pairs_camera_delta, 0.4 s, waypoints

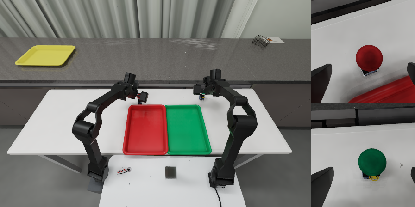R 337 -79 919, 5 2 100, 100 5 -5, 86. L -125 -53 899, 20 5 98, 94 26 -21, 86. Camera 775, 0 -62 -79

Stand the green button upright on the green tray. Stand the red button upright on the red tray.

R: position x=+3 y=+0 z=+31 rotation rx=+0.0 ry=-0.1 rz=+0.1 | L: position x=+8 y=+1 z=+35 rotation rx=+0.3 ry=+0.1 rz=+0.1
